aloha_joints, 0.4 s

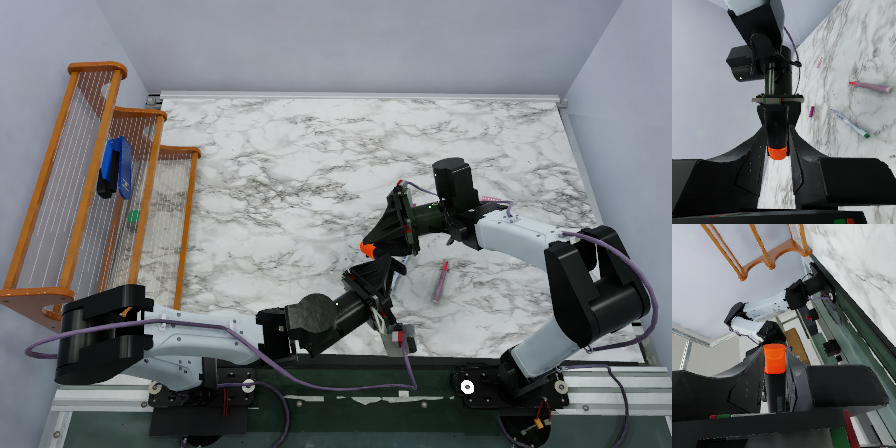R joints 24 91 47 6 -72 73, 218 -21 188, -16 97 -18, -34 -23 -91, 25. L joints -81 74 28 44 -25 64, 165 -50 215, 58 -82 -2, -37 -24 -90, 25. Camera -165 39 951, 49 0 -87, 0 -100 0
[-1.412, 1.284, 0.497, 0.767, -0.439, 1.110, 0.29, 0.411, 1.584, 0.818, 0.097, -1.254, 1.282, 0.30]

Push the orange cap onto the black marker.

[-1.412, 1.286, 0.498, 0.770, -0.427, 1.107, 0.00, 0.411, 1.584, 0.819, 0.083, -1.265, 1.285, 0.58]
